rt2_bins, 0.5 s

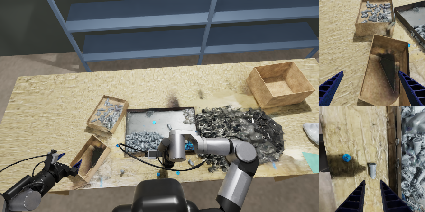R 300 -61 65, 2 24 -97, 100 -8 0, 29. L 335 414 133, 74 -32 -59, -38 -93 2, 103. Camera 62 -37 1105, 48 -1 -88, -7 -100 -2

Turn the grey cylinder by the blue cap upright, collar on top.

0 129 136 125 69 132 129 181 128 128 128 128 128 128 0
